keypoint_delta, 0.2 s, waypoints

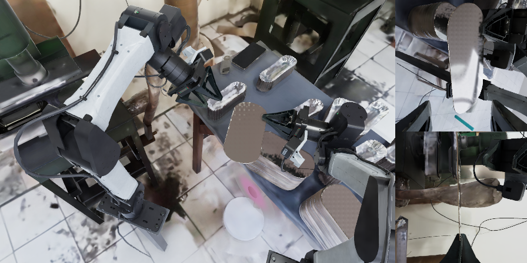R 185 550 382, -95 0 31, 1 -100 3, 0. L 30 480 390, 72 65 -23, 62 -76 -20, 50. Camera 790, 0 85 53, 100 0 0

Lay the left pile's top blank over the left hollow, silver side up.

R499498502499504492499495492 L500502499497501499503495497
